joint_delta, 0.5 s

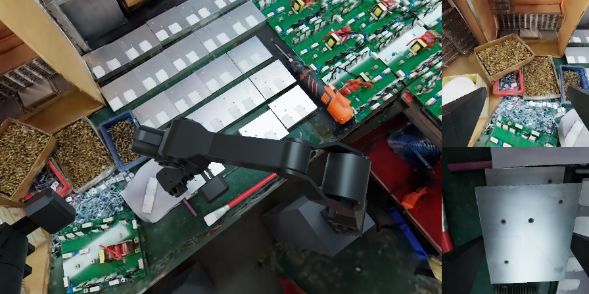R joints 39 114 88 -65 2 -53, 291 -33 58, 1 -4 -100, 100 4 1, 81. L joints 1 71 73 -44 0 0, 355 267 272, 75 2 -66, 2 -100 -1, 86. Camera 145 -3 747, 22 -15 -96, -56 -83 0

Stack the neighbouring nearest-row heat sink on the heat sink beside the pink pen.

R521523531491501526489
